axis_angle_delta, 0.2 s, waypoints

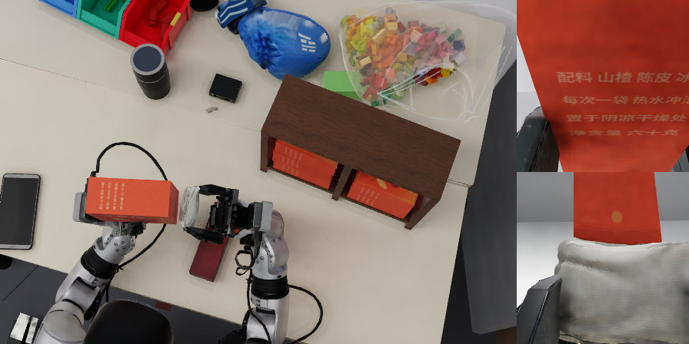R 265 -2 327, -20 66 72, 98 20 9, 55. L 244 74 336, -2 -36 93, -96 -25 -12, 49. Camera 42 -174 1392, 28 8 -96, 30 -95 0

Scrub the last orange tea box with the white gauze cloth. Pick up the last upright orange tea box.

right position: 1.1 -2.0 -2.2; rotation: -0.93 0.10 -0.34 17.8; gripper: 1.6
left position: 0.4 2.4 -0.4; rotation: 0.93 0.00 0.38 8.9; gripper: 0.6
